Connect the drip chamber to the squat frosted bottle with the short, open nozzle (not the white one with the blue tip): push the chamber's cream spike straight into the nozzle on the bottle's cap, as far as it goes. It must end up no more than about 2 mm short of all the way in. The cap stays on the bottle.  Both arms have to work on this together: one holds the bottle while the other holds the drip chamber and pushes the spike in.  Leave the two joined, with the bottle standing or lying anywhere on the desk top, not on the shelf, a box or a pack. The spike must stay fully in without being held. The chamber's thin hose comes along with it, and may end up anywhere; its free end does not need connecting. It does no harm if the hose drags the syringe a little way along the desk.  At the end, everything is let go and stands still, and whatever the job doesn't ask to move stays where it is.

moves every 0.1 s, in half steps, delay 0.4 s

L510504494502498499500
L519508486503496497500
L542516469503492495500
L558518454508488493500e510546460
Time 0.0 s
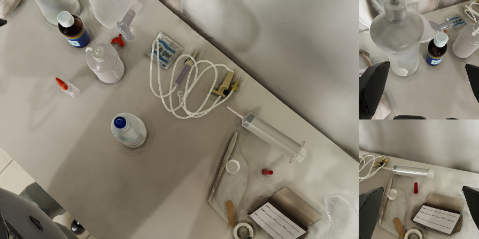C581 R530643223533530589593504464082e476651180 L413644328578556526535495406082e377636274

L579526436509484489500e525564443
L593532424512482489500
L596534418512480489500
L593534415513482491500
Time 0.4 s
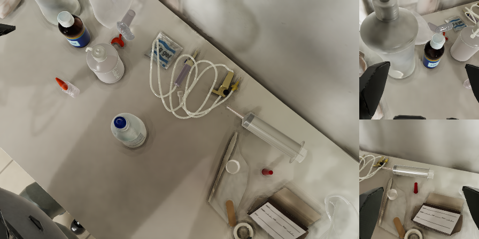C581 R530643223533530589593504464082e476651180 L417647325579554531539495408082e379640270

L574528427510484494500
L562520440512488495500
L556508451508500491500
L546498465504500486500
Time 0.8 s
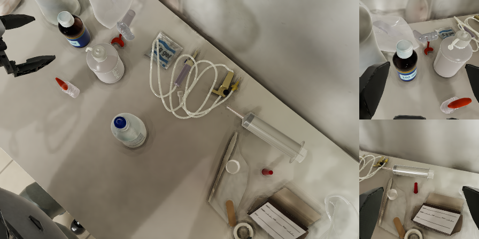C581 R530643223533530589593504464082e476651180 L433653312579545543550495414082e385652258

L528494481503500492500e488488492
L515496484
L509494489
L508494491
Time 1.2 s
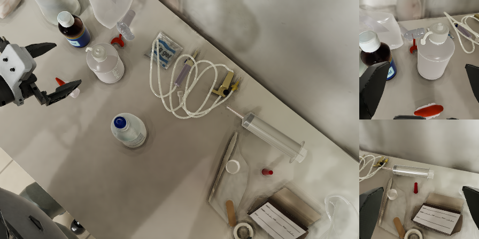C581 R530643223533530589593504464082e476651180 L441658303574542552558500418082e382651247

L506496492
L506496492
L505496493
L503496495
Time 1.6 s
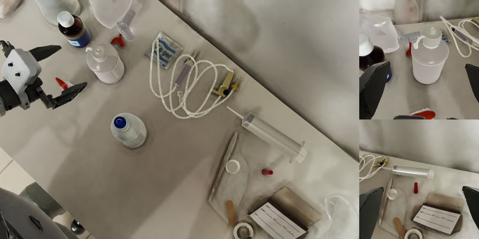C581 R530643223533530589593504464082e476651180 L443658302574540553558500419082e381650246

L503494495
L505494496
L503494497
L503494497
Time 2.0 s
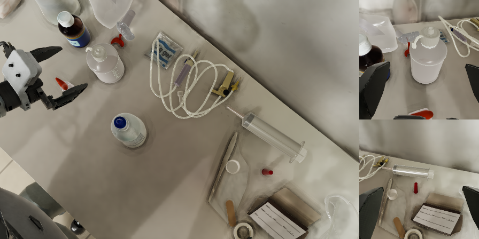C581 R530643223533530589593504464082e476651180 L443658302575540553558499418082e380650246

L503494497
L503494497
L503494497
L503494497
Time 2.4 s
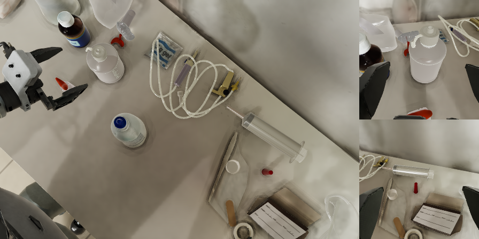C581 R530643223533530589593504464082e476651180 L443658302575540552558499418082e380649246

L503494497
L511500504
L519508507502498499500
L533524519502494499500
Re495492483 L539544532498490501500
Re496490480 L537562542494490505500e533522538
R497498503 L531578545489490509500e532518539
R500496503 L520572538489492509500
L512564532491492511500
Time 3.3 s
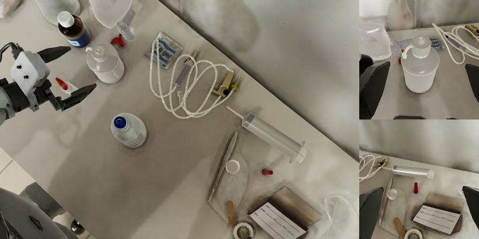C581 R531643223534530589593504463082e476650180 L449657302577535553557499418082e383652248

L500552524491492511500
L495544518492494509500
R500500500e497492484 L489540515492494509460
Re497492484 L488538513492494509460
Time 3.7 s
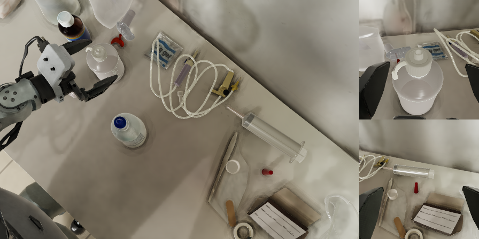C581 R530643223533530589593505464082e476650178 L456662307577534554558499419082e388655254

R489490523502496506500 L489536512491494508474
R483480541508492512500 L488536511491494508493
R464468577509486522493 L488536511492494509500
R452462600509482529493 L487534509492496509500
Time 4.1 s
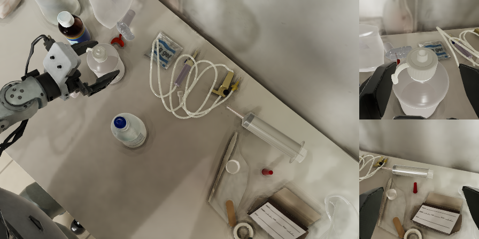C581 R531643223534530589593504463082e475649177 L458663308576535555559499419067e390656255

R438472621508478533490 L487520506494496511500
R434492625503478537494 L488502505495496510500
R431516627498480534491 L486478512498494510500
R431530627492482531493 L487454519502494506500
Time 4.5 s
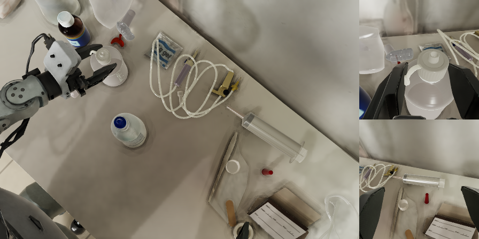C581 R528638233526527593594513469078e481649181 L458663309576534555559499419042e390656256

R425550627488482526490 L493432528507494502500
R424558625487482522493 L498420534509496498500
R431574619482490516490 L494426542508494501500e527484570
R443582614475496508492 L494432545508494501500e520476571
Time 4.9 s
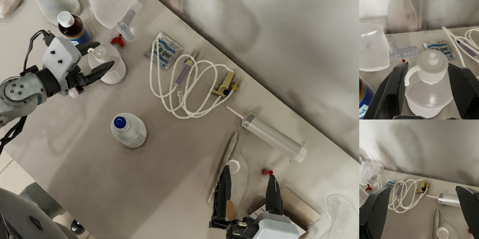C581 R518635255512526596593531480066e490649197 L457662311573539557561501421042e392656259

R449594603469502504489 L496438544506496500500
R454600596466504498493e477496552 L497440545506496498500
R461600582461510495500e475492554 L496450538504496499500
R466596573458512492500 L495462531503496500500
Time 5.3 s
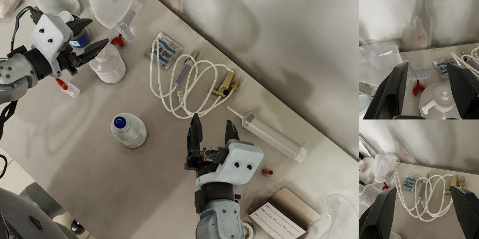C581 R506646277499534594589543485053e486650209 L456648317571535561563507423042e397655269

R474586555460516490500 L496478517e490478522
R483578541460518487500 L496490511e478482511
R494554527468514488500 L503492503
R496534517478510490500 L507492502499500493500
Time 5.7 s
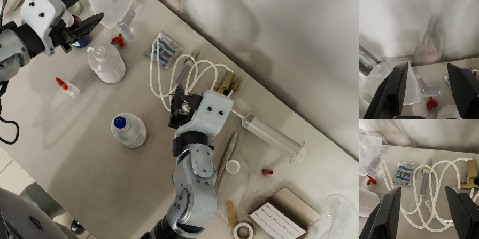C581 R498663292503553585588539473045e481650219 L456639323570532564564512424042e400650278

R497516508489504494500 L503492503
R497502508496502495500 L503492503e489492502
R499490508 L503496503e489492502
R498488510 L503498500
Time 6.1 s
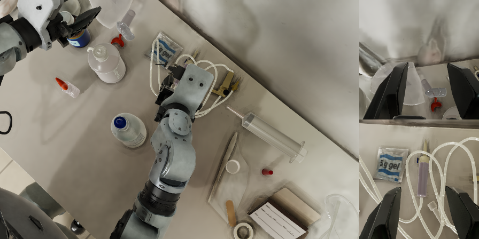C581 R495675299511569572586529459045e477647228 L455637325569534565565513425042e398648281

R495488510
R494488508
R495492507
R497494505
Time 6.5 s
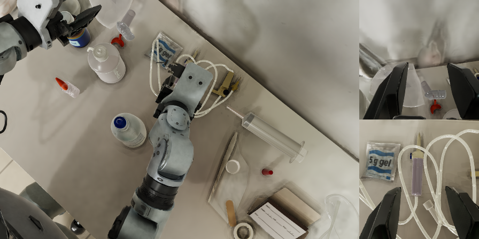C581 R496678298515573567586525455045e476646229 L456637325569532565565512425042e397647281

R498494504
hold
hold
hold
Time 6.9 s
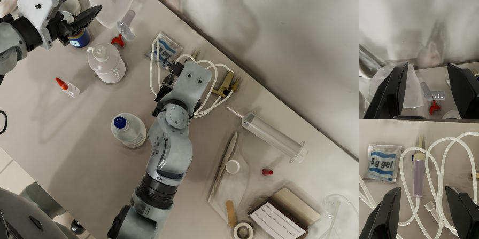C581 R496677299515573567586524455045e476646229 L456636325569532565565511425042e397647281

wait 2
L497504487497500500540
L496510474497502500540
L491528444492504499526
L484544424490506498507e457520442
L483564420487506498500e439520415
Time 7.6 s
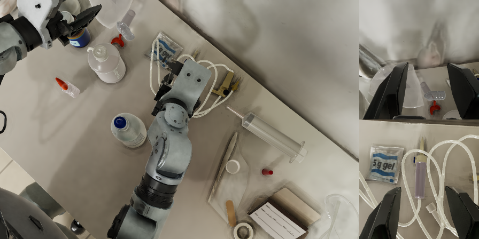C581 R495677300515572568586524455045e476646230 L456637325569532565565511425048e396647280

L486570427490506495500
L499574450493506492500
L503576473498506494500
L516562497502506496500
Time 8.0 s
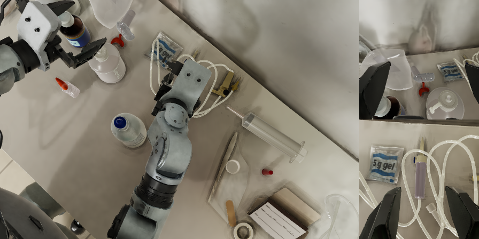C581 R495677300515572568586524455045e476646230 L453645315570538561564506423081e393650273

L521558506
L525546513
L526540514
L522530513
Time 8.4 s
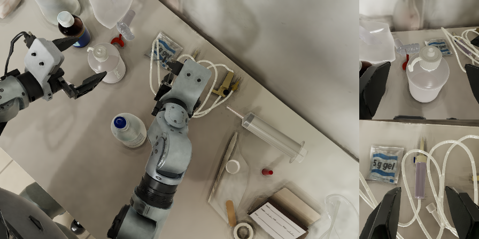C581 R495677300515572568586524455045e476646230 L452659307572540556562499421081e384652258

L518524508
L510514505
L506506500
L503500497500500500461
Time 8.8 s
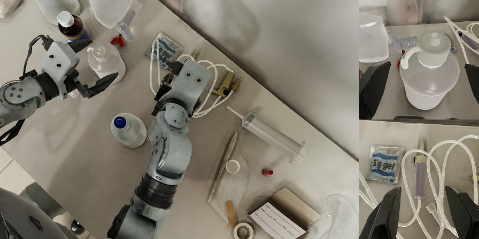C581 R495677300515572568586524455045e476646230 L456667309573539556561499421081e386653258

L503498497500500500461
L503498497500500500475
L502498496499502498482
L502498496500502500482
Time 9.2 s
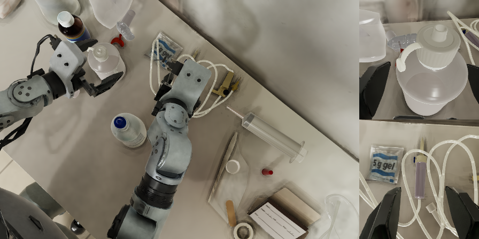C581 R495677300515572568586524455045e476646230 L457670311573540556561499421074e388654258

L502498499500500500483
hold
hold
hold
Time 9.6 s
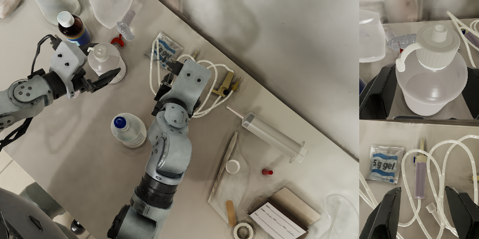C581 R495677300515572568586524455045e476646230 L457670310573540555561498421060e388654258

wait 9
R500502503500500500474 L500492500
R502504506500498500474 L500486500
R505510514500498500486 L500470503504500499490
R506514519 L500456506506498500490
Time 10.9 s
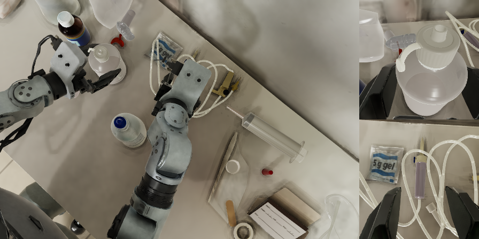C581 R495677300515572568586524455045e476646230 L457670310573540555561498421059e388654258

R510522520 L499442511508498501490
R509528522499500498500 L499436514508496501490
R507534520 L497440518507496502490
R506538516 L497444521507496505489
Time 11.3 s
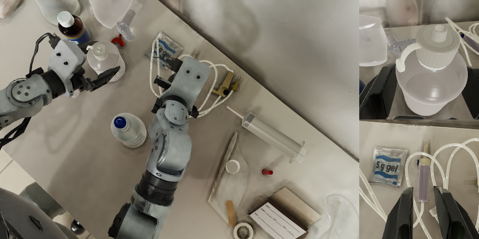C581 R495677302514572568587524457020e477645231 L457666311572539557562501421059e389654260

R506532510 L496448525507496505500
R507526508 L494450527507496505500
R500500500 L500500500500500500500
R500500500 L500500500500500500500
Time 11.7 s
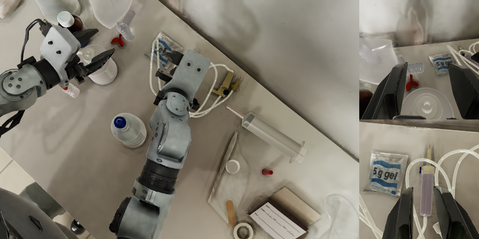C581 R496681306514572568587524457020e478642233 L458654314571534561563506423043e392654265

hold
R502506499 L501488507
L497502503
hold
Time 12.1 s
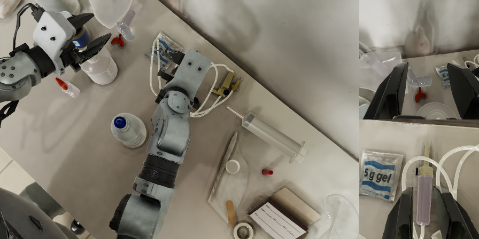C581 R496684307515572568587523457020e478641234 L458648316570533563564508424042e395653271

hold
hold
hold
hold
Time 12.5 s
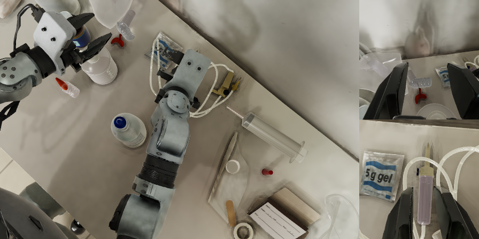C581 R496683307515572568587523457020e478641234 L458647317570531564565510424042e395653270

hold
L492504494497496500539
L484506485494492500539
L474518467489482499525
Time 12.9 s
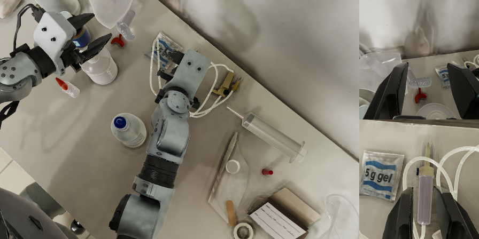C581 R496684307515572568587523457020e478641234 L458647317570532564564509424042e395653270

L466532455486474499506
L467552457486470499500e486516430
L474562464487472501500e475506429
L491560481492478499500
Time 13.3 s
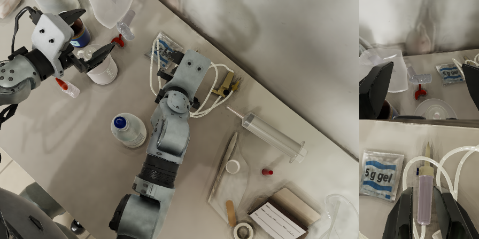C581 R496684307515572568587523457020e478641234 L456648316568533566567507427077e395654268

R503502500 L502556493492484497500
R503504500 L506550500496490498500
R503506500 L507546502
R503504503 L508538503
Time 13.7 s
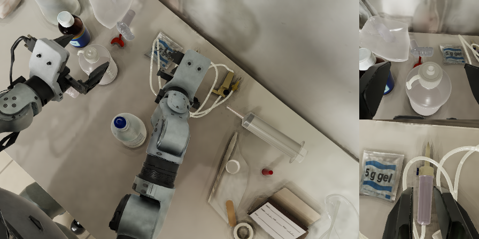C581 R496684307515572568587523457020e478641234 L451658309556541572579501439080e393657257

R503502503 L508534503
L506524500
L505516496
R501498502500500500481 L503508495500502500461
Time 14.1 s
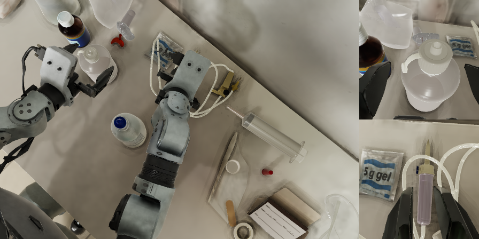C581 R496685307514572568587524457020e478641234 L451666310551542575583499444080e392657252

R501498502500500500481 L503504495500502500461
R501498502502500499487 L503502495500500500475
R501498502502500499487 L500502494500500500482
R501498502502500499487 L500502494500500500483e494496502
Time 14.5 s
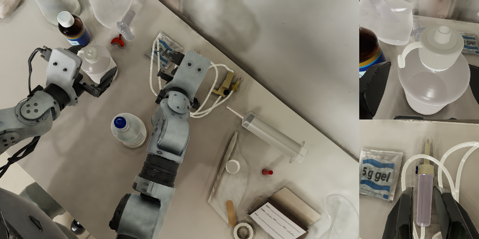C581 R496685307514572568587524457017e478641234 L452670311551542575583499444073e392657252

L502502496500502500483
L502502496
L502502496
hold
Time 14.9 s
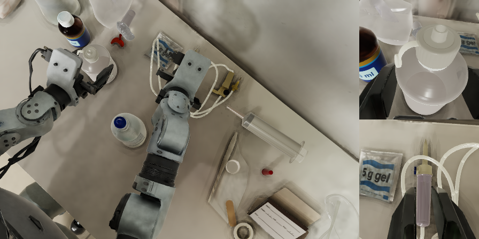C581 R496685307514572568587524457014e478641235 L452670310551542575583499444059e392657252

hold
hold
hold
hold
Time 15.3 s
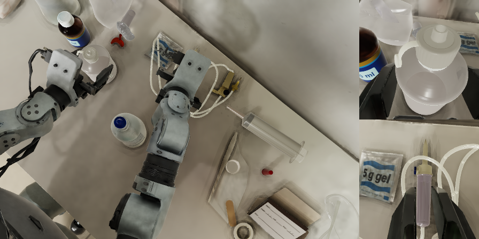C581 R496685307515572568587524457014e478641235 L452670310551541575583499444059e391657252

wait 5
L500498500
L500494500
L498488501
L498480501
L500478506
L499476508
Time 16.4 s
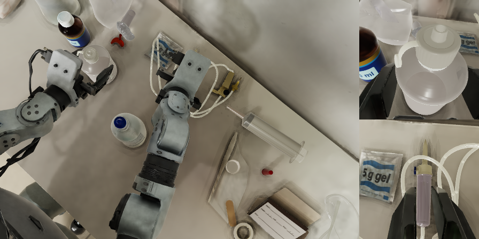C581 R496685307515572568587524457014e478641235 L452670310551542575583499444059e391657252

L498484507
L498488507
L498490507
L498490507
